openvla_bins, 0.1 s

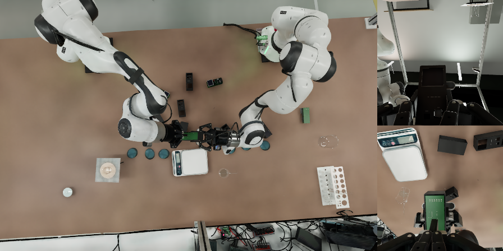R -20 44 1207, 59 10 80, 2 -99 11, 0. L 22 53 1260, -96 -6 -29, -2 99 -11, 41. Camera 1525, 0 -11 -99

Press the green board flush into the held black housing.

130 128 131 128 128 128 0 128 128 128 128 128 128 4
